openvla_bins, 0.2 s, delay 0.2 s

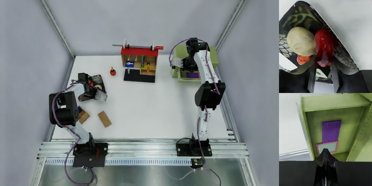R 333 -139 974, 3 33 94, 6 -94 33, 0. L -334 -3 1081, 18 15 97, -28 95 -10, 27. Camera 951, -1 -51 -86

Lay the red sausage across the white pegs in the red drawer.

128 128 128 128 128 128 1 128 123 120 126 128 128 0
